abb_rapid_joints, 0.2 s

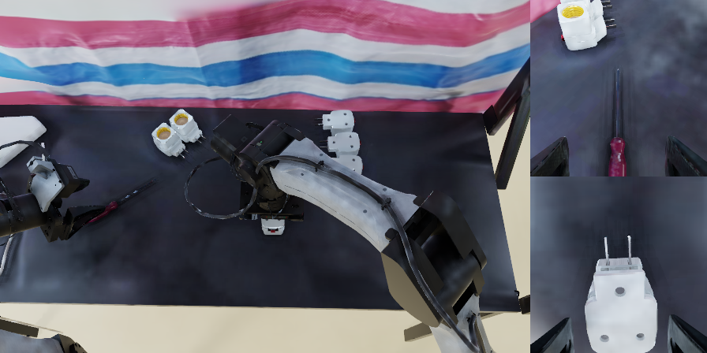R joints 48 124 103 -69 0 49, 281 3 67, 0 1 -100, -2 -100 -1, 58. L joints 31 93 47 -37 54 80, 301 328 85, 47 -66 -58, -80 -59 2, 60. Camera 1 -8 877, 39 3 -92, 2 -100 -2
T_ROB_R: MoveAbsJ [48.0,124.4,103.2,-68.6,-0.3,49.1], vmax, fine, tool0;
T_ROB_R: g_MoveTo 58.4;
T_ROB_L: MoveAbsJ [30.6,92.8,47.5,-37.5,54.4,79.7], vmax, fine, tool0;
T_ROB_L: g_MoveTo 60.0;

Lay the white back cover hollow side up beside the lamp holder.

T_ROB_R: MoveAbsJ [48.1,124.4,101.8,-67.8,-0.6,48.0], vmax, fine, tool0;
T_ROB_R: g_MoveTo 57.6;
T_ROB_L: g_MoveTo 59.8;
